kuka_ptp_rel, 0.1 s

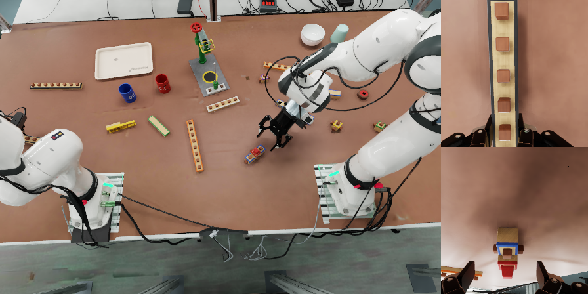R joints 23 6 20 -159 79 135 23, 159 -191 64, -43 56 -70, -80 -61 0, 80. L joints 50 12 5 -151 6 168 152, 260 888 31, 1 7 -100, -98 21 1, 32. Camera -257 11 1030, 39 -1 -92, -5 -100 -1

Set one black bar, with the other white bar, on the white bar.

R: GRIP(79.7)
L: PTP_REL {A1 -1.06, A2 -1.00, A3 -0.68, A4 0.34, A5 0.21, A6 -1.53, A7 -3.43}
L: GRIP(0.0)
